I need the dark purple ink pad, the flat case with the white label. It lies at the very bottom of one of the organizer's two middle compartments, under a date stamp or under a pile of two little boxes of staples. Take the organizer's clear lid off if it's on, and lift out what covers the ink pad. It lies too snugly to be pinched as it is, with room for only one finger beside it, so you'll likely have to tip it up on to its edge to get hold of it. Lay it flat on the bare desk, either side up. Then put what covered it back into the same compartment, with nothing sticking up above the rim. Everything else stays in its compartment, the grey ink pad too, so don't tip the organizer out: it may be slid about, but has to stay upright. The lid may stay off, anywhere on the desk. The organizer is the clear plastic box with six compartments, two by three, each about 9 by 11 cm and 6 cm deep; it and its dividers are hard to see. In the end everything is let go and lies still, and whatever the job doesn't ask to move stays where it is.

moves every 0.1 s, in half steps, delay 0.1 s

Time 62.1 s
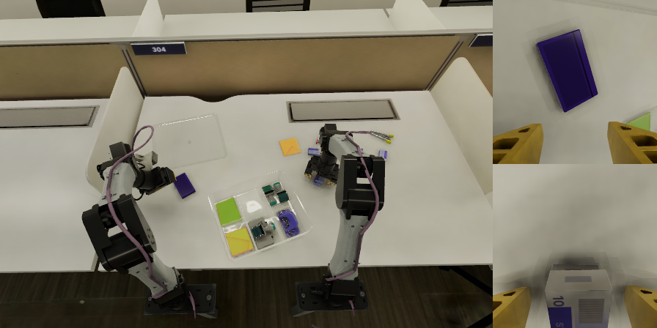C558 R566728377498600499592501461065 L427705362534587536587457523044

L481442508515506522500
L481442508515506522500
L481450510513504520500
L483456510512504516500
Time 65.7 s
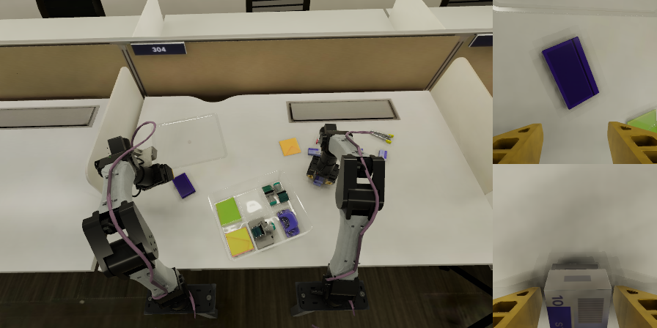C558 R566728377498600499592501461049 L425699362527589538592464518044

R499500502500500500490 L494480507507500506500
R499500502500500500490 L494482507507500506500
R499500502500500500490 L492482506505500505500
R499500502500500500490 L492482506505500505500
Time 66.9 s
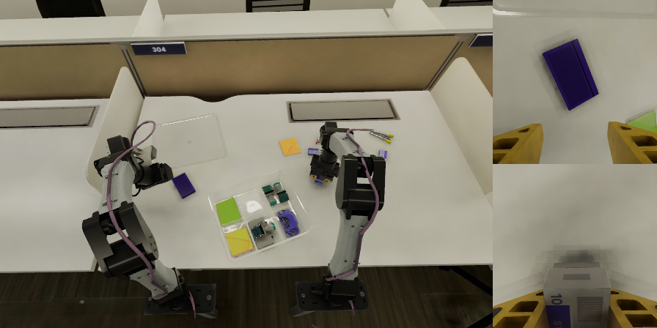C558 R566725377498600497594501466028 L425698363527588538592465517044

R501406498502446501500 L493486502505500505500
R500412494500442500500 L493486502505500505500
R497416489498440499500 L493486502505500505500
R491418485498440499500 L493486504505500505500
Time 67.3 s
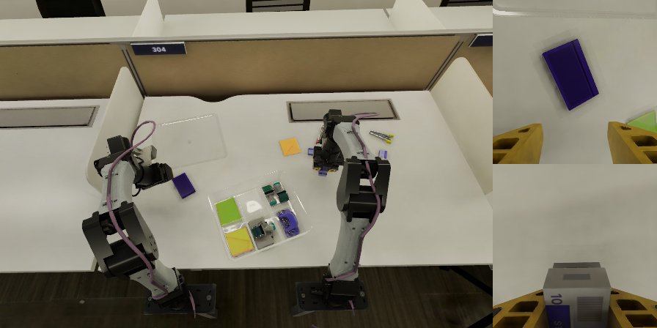C558 R566713379498600499599502486028 L425698363527588538592465517044

R474426479498440499500 L493486502505500505500
R459434475500438500500 L493488502
R442454470500438500500 L495490505
R431468472500438500500 L495492503
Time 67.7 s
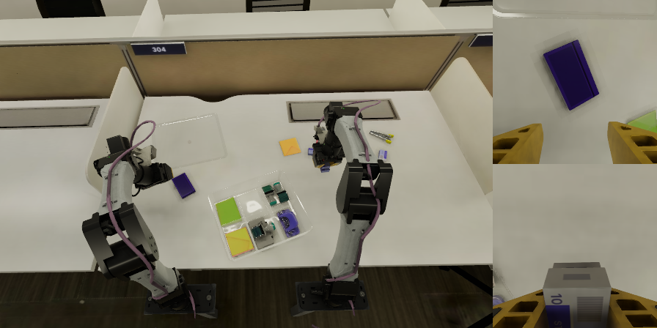C558 R563702377498600497599502516028 L425697363526588539592465517044

R430482474502440499500 L495490503
R431492470501440498500 L495492503
R434498468501442498500 L495490505
R434498475502442501500 L495492503
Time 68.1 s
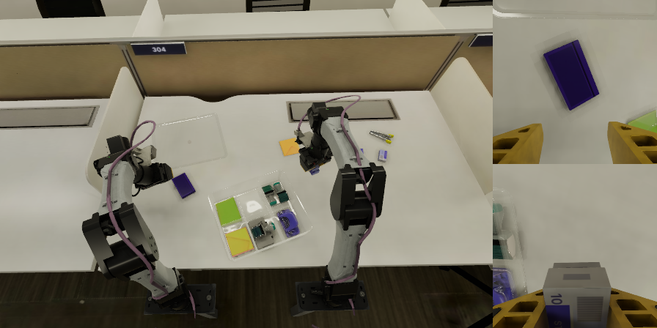C558 R551699372498600496589503545028 L425697363526588539592465517044

R433496479504442499500 L495490503
R435496481504442499500 L495490503
R433496480506442500500 L495490505
R433496480504442501500 L495490505
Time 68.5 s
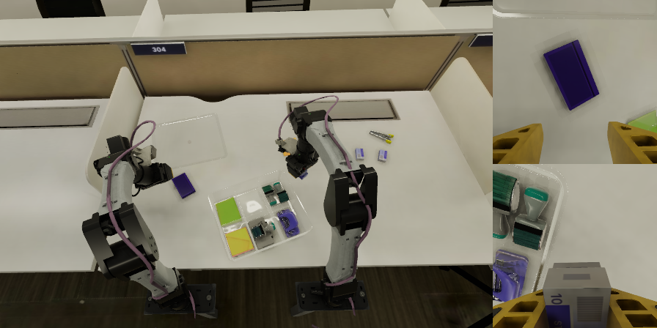C558 R539699368499600495573504569028 L425697363526588539592465517044

R435496479504444501500 L495492503
R435496481504444501500 L495492503
R433496479506444502500 L495492503
R433496479506442502500 L497492503
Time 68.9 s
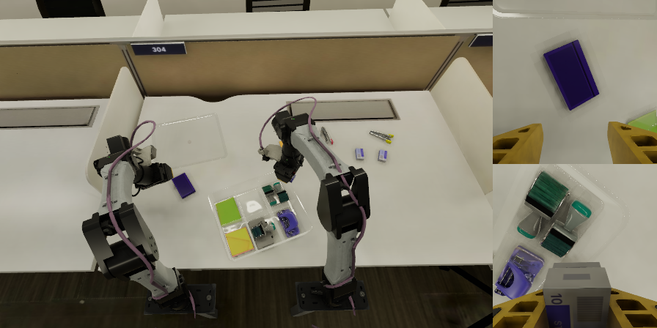C558 R528699364500600495551504586028 L425697363526588539592465517044

R433496479504442501500 L497490505
R433496479504442501500 L495492503
R433496479504442501500 L495492503
R433496480504444501500 L495492503
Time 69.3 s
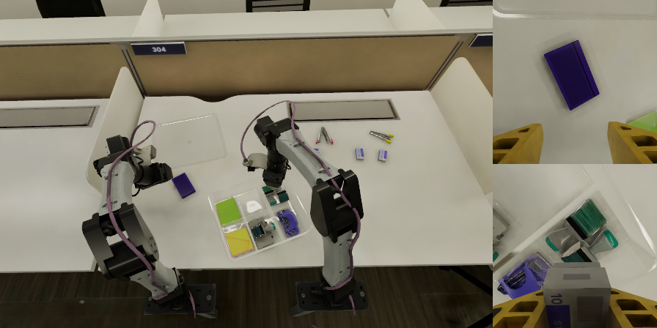C558 R517699360501600495524504597028 L425697363526588539592466517044

R432496484504444501500 L497492503
R430498484504444499500 L497492503
R434512483501444498500 L497492503
R443524481499448496500 L497494503
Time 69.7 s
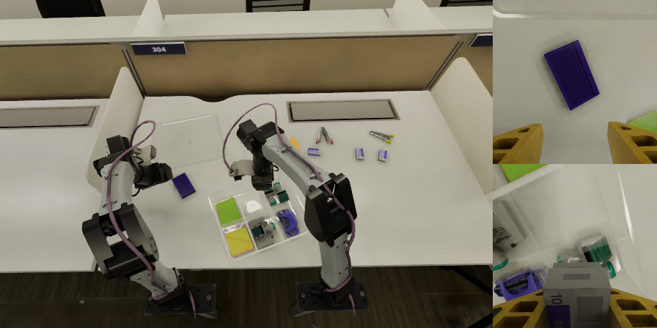C558 R507697357500600499500501600028 L425697363526588539592466517044

R458530485497458495500 L497494503
R475536493497468495500 L497494505
R483538502499476498500 L497494503
R488542505499482498500 L497494503
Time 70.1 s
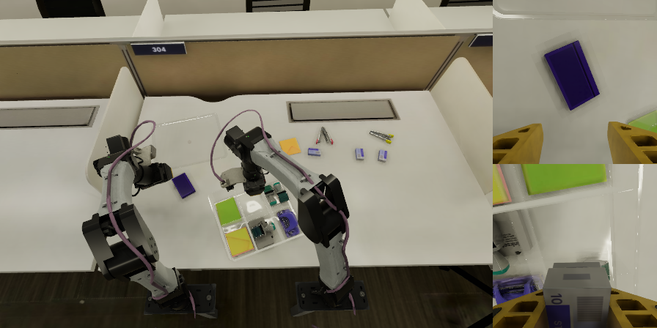C558 R500698353501600499476502597028 L425697363525588539593466517044

R491546502499484498500 L497494503
R492546500497486497500 L497494503
R492546498497486497500 L495494503
R490544499499486498500 L497496503
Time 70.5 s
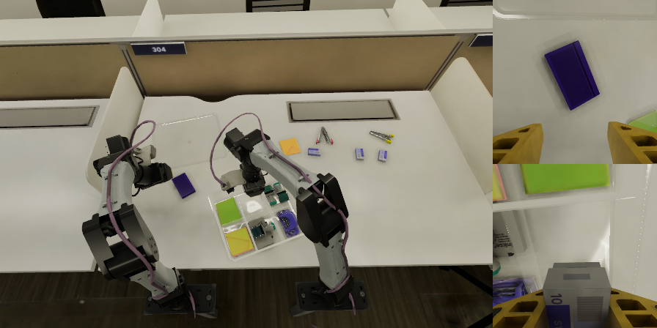C558 R499701353501600499470501595028 L425697363525588539593466517044

R490544497499486498500 L497496503
R490536497499490498500 L499496504
R492530500499492498500 L499496504
R494526500499496498500 L499496504
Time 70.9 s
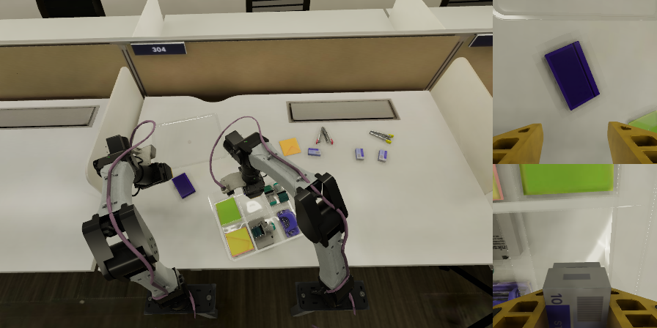C558 R499704353500600499466501594028 L425697363525588539593466516044

R494526498497496495500 L497498503
R497526497497496495500 L497498503
R497526497497496495500 L499498504
R497524497497496495500 L499498504
R497524497497498497500 L499498504
R497524497 L499498504
R497524495497498497500 L499498504
R497524495497498497500 L497498503
R497524495497498497500
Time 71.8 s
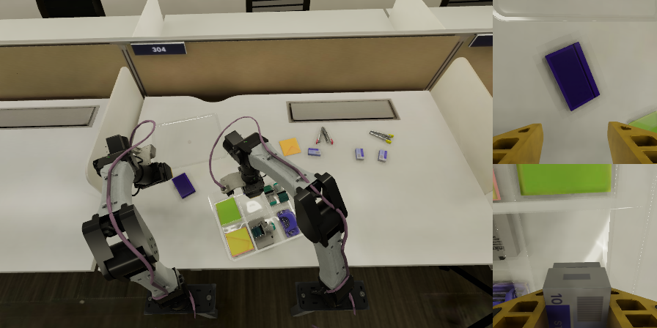C558 R498704354500600500465500594028 L425696363525588540593467516044

R497522497497498497500
R497522497497498497500
R497520495
R497520495
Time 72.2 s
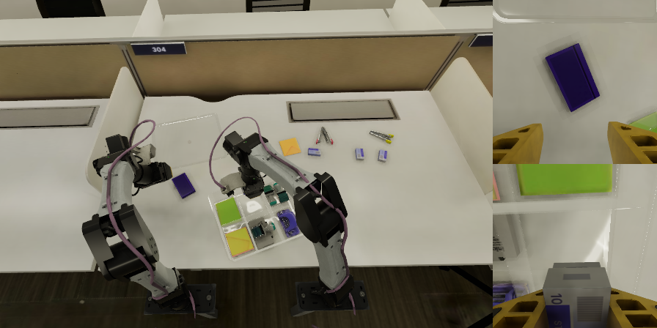C558 R498705354501600500465500594028 L425696363525588540593467516044

R497518495
R497518497
R497516497
R497516497
R497516497
R497516497
R497516497
R497516497
R497516497
R497514497
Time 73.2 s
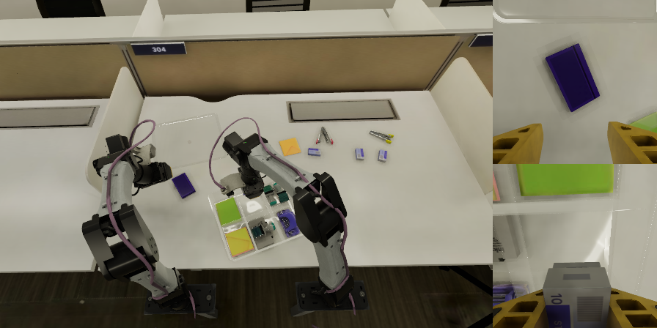C558 R498706353501600499465501594028 L424696363525588540593467516044

R499510498
R501506498
hold
hold
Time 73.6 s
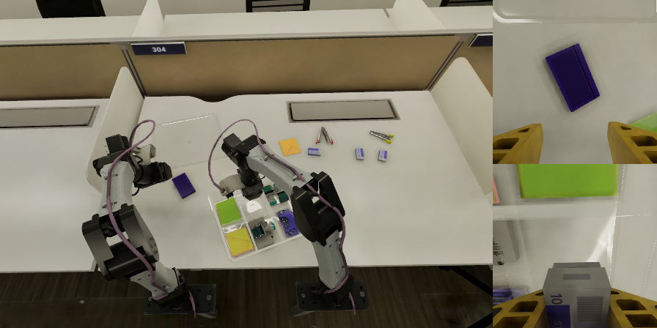C558 R498707353502600498465502594028 L424696363525588540593467516044

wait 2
R503504497500498500500
R502508492
R502532492
R499548498
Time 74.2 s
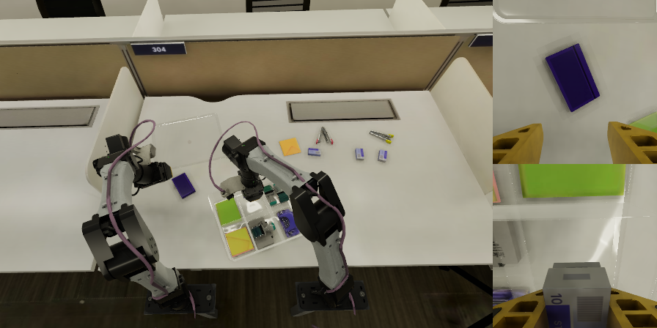C558 R499709352503600497464504593028 L424696363525588540593467516044

R497556503
R494552509505498503500
R491546512505498503500
R491530512
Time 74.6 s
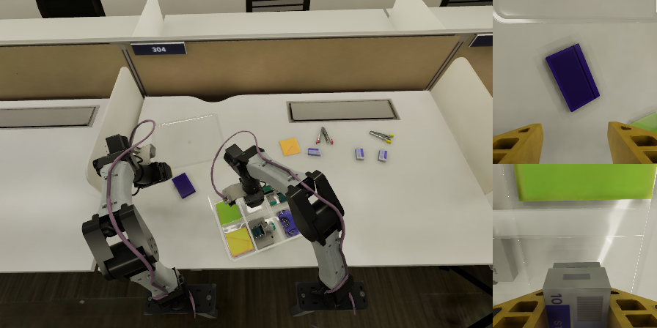C558 R499717350503600496464505593028 L424696363525588540593467516044

R493524511
R494520509
R497522505
R497522503
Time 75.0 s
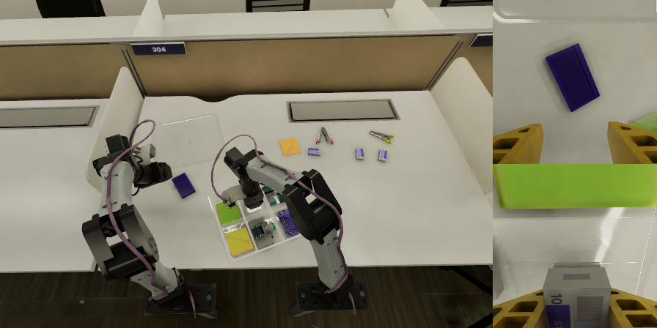C558 R499722351502600498464503593028 L424696363525588540593467516044

R499522504
R499520504
R499520504
R499516504
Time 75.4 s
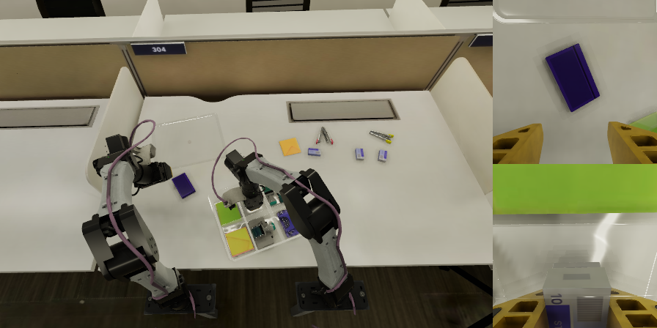C558 R499726351502600498463503593028 L424696363525588540593467516044

R499508504
R499504504
hold
hold
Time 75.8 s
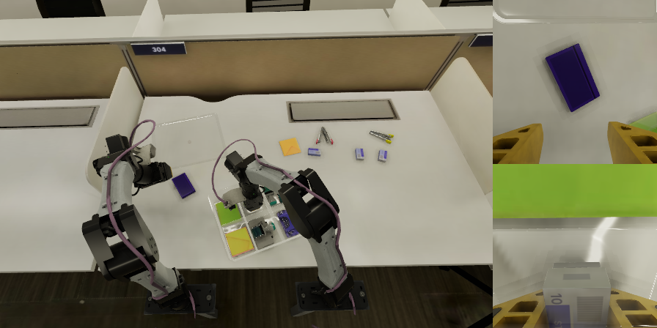C558 R498727352502600498463503593028 L424696363525588540593467516044

hold
R500500500500500500516
R500500500500500500516
R500500500500500500511
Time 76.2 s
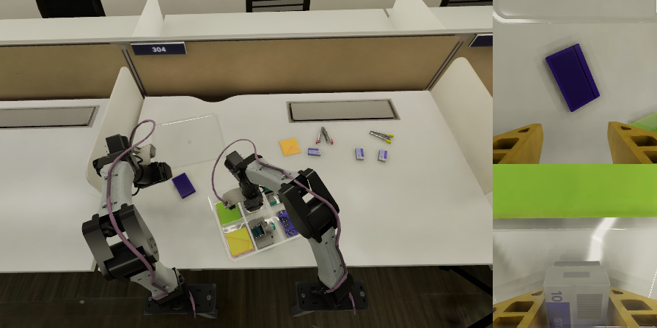C558 R498727352502600498463502593038 L424696363525588540593467516044

hold
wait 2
R500454500
R500406500
R503362503
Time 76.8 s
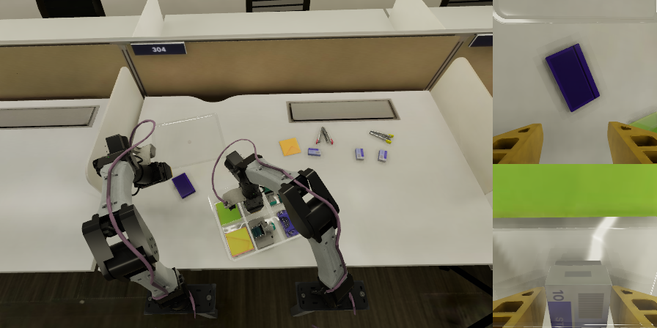C558 R499726351502600497463503593043 L424696363525588540593467516044

R509332504
R544330507
R576342509
R574392501
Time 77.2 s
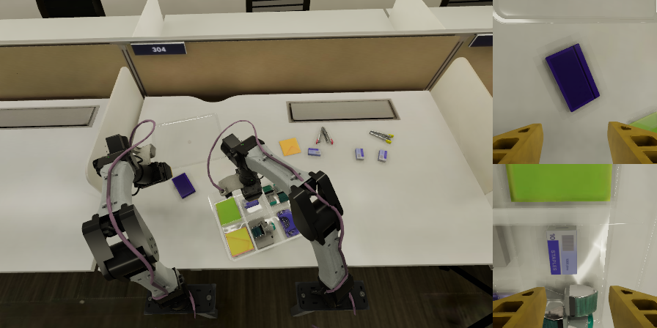C558 R496709355500600500462500593043 L424696363525588540593467516044

R556436492495500495500
R527466482495498497500
R510474484
R504474491
